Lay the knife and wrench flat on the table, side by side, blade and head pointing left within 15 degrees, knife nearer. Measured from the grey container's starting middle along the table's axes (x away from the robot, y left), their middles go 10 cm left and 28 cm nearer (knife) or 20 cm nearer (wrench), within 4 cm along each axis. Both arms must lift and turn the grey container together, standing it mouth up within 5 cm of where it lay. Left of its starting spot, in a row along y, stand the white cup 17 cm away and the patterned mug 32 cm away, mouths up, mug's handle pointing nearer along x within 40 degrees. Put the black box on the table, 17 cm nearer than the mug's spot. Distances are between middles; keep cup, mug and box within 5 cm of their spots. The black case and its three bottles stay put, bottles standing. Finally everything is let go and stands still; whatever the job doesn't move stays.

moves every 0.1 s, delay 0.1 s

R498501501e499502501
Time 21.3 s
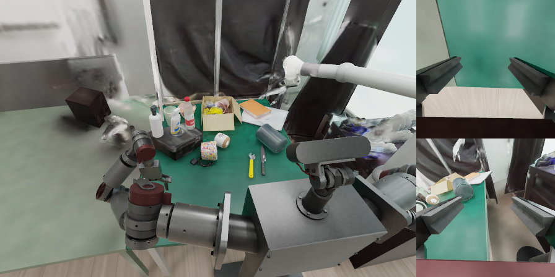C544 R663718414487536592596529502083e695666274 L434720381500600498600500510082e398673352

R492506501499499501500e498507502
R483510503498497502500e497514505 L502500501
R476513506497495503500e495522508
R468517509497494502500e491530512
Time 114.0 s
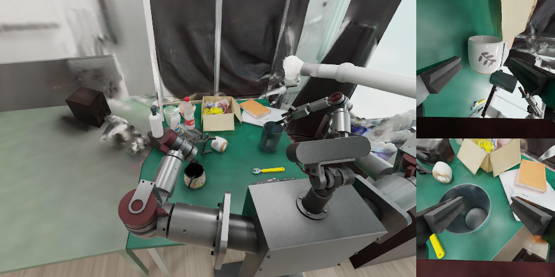C544 R609705500444571542560499580081e654670405 L508736477565549558528413541082e475652384

L508505508
L505505505
L505505505
L507506508
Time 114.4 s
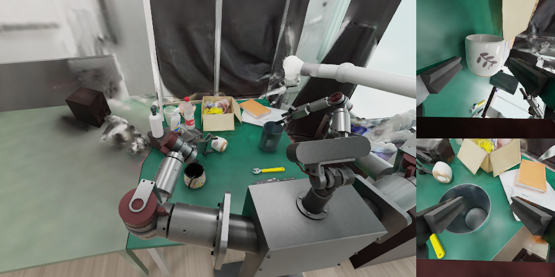C544 R609705500444571542560499580081e654670405 L511738480566549558528413541082e475654384

L505505506
L503506505
L505507508
L503508506
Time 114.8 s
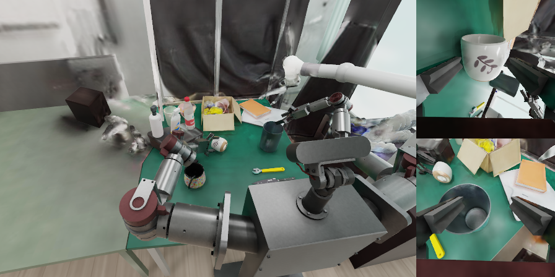C544 R609705500444571542560499580081e654670405 L513739483566549558528413541082e473658384

L501507503
L501505503
L502504503
L502503503
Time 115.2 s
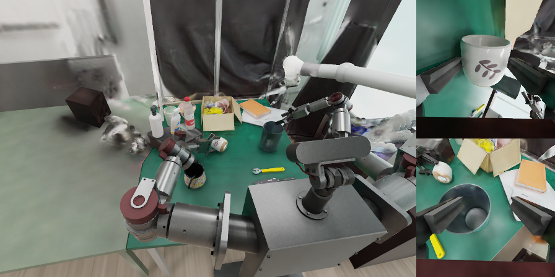C544 R609705500444571542560499580081e654670405 L515742485566549558528413541082e471662383

L502503503
L501503503
L501503503
L501502502500500500460
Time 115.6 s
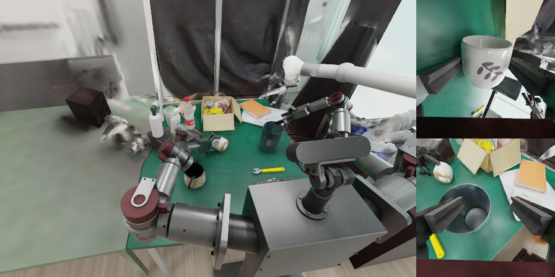C544 R609705500444571542560499580081e654670405 L516742486566549558528413541083e470664383

L500502500500500500460
L499502500500500500460
L499501500500500500460
L499502499500500501460
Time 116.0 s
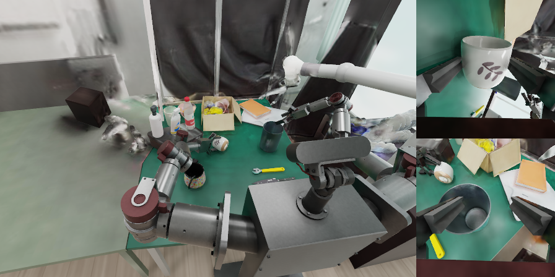C544 R609705500444571542560499580081e654670405 L516742487566548558528413541080e469665382

L499495499
L499488499
L500490500500500500460
L501490500500500499460
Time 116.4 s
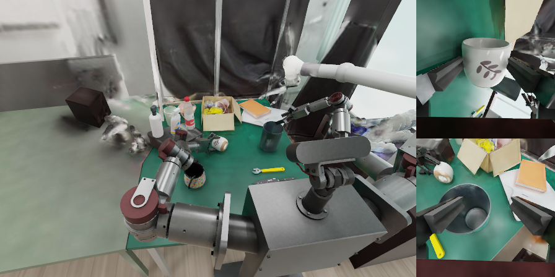C544 R609705500444571542560499580081e654670405 L514741486565550558529414542075e471662383

L500487499500500499460
L500489500500500500460
L500488500501500500460
L500486499501501500460
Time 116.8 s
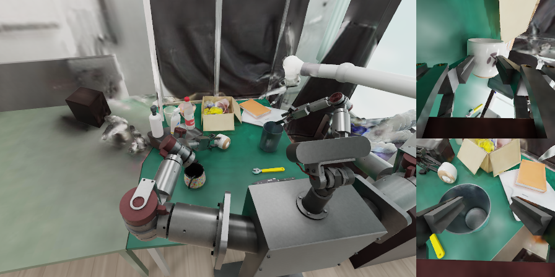C544 R609705500444571542560499580081e654670405 L514738486565549558528414542035e473658384

L501489500500500500473
L500500500500500500490
L500500500
L500498501
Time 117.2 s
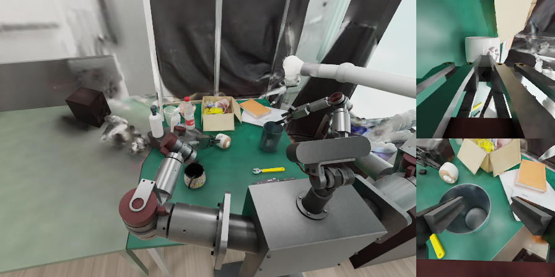C544 R609705500444571542560499580081e654670405 L515735485566549557529414541000e474655384

L500498501
hold
L497499501500496501500
L494499501501492501500
L496496501501491501500
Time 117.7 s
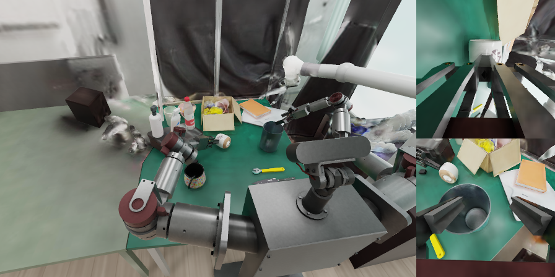C544 R609705500444571542560499580081e654670405 L512736485562550560528414543000e476654383

L495496502501491501500
L492496504502489502500
L489498505501486502500e516479495
L495497504501491501500e505482499
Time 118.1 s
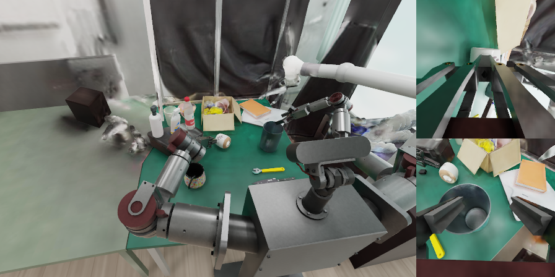C544 R609705500444571542560499580081e654670405 L509735486551551570523414545000e484648381

L496498507501495500500
L493502510501496500500
L493504507
L494505507500497501500e491499504
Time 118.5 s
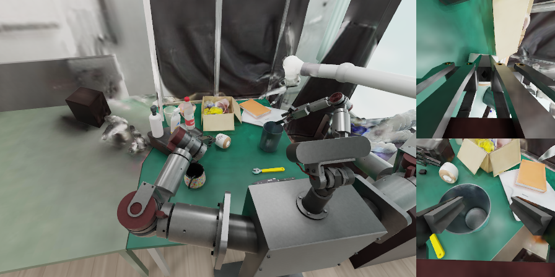C544 R609705500444571542560499580081e654670405 L507735489545550574521413546000e485645381

L492505509500496501500e489499504
L493502508
L493504508500498501500
L493506509501497501500
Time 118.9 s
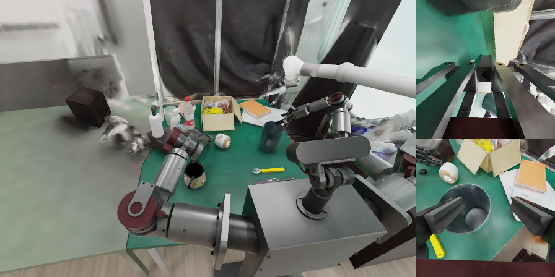C544 R609705500444571542560499580081e654670405 L504737492541550576520414546000e482645382

L495505506
L498507506e491505502
L499508508500499500500e490508502
L500510507
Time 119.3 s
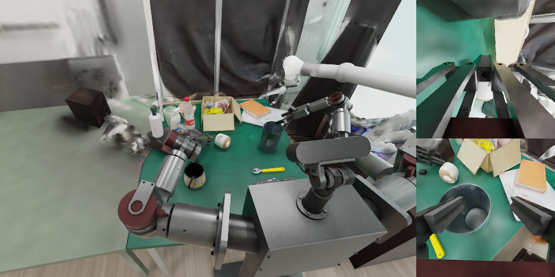C544 R609705500444571542560499580081e654670405 L503739495539550578519413546000e480648383

L502510505
L504510503
L506508501
L507505498
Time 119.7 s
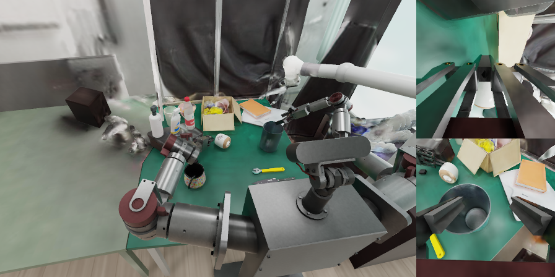C544 R609705500444571542560499580081e654670405 L504742497538550578519413546000e478653383

L508502496
L506500494500499499500
L504499492e500489502
L503497492499499499500e499487502
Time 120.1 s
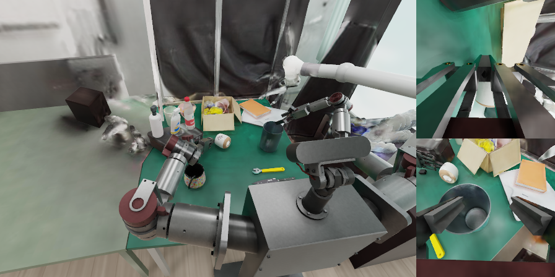C544 R609705500444571542560499580081e654670405 L507745495538550578519414547000e480653382

L501497493499498497500
L502497493
L502499492499499498500
L503498493
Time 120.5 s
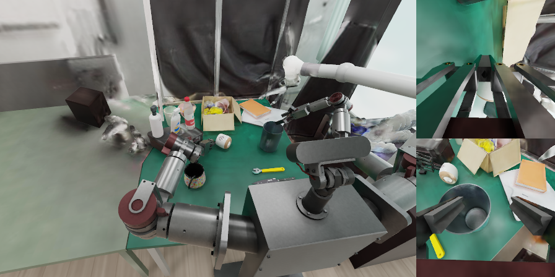C544 R609705500444571542560499580081e654670405 L507744491538550578516414548000e480649382

L504498493500499499500
L505498493500499498500e498492501
L505498493e495491502
L503498494499498498500
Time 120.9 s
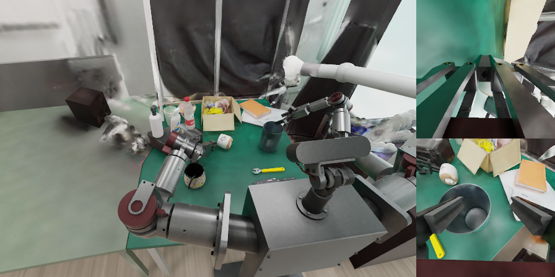C544 R609705500444571542560499580081e654670405 L510744487538550578514414549000e482647382

L503499494499498498500
L505498494
L506499494500499498500
L507498494e497494501
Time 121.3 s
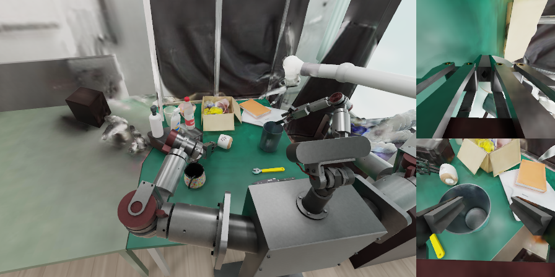C544 R609705500444571542560499580081e654670405 L510744485537550578511414550000e482644382

L507499494499499498500e495493502
L507498496499498497500
L507498496
L506499497500499499500
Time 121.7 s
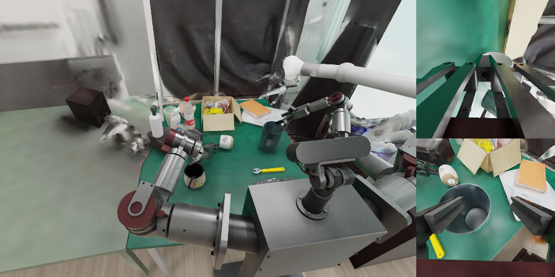C544 R609705500444571542560499580081e654670405 L513744482537550578508414551000e482643382

L507499497e495496502
L506499497499500499500e493496503
L504499498499499497500
L499499499
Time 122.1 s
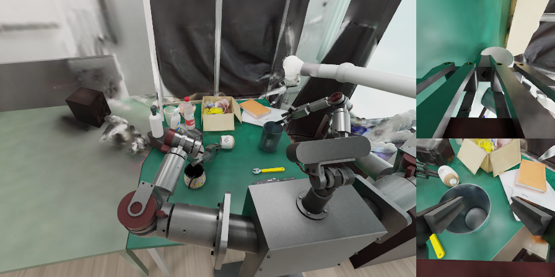C544 R609705500444571542560499580081e654670405 L517744480538550578507415552000e482642382

L493499500
L491499500
L490499501
L490497502498498498500e485494505
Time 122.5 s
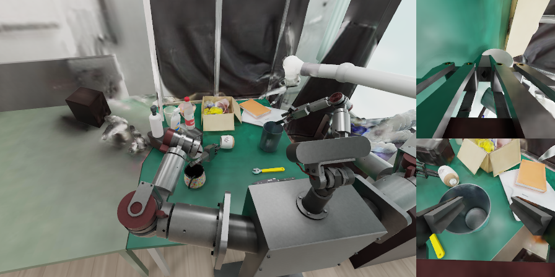C544 R609705500444571542560499580081e654670405 L514744480539550578506415552000e480641383

L489496503497497497500e483491506
L492496503499498498500
L493494503496496495500
L492491505493493491500
